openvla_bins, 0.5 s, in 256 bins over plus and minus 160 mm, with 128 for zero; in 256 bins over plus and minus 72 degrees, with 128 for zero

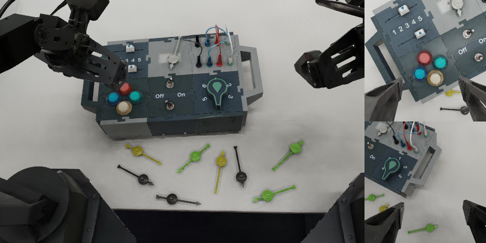R 214 -99 521, -28 -11 95, 87 -44 21, 67. L -142 -92 625, 24 8 97, 90 36 -25, 67. Camera 706, -8 -44 -90

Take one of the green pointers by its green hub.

132 147 154 117 139 135 236 127 135 130 115 114 109 255
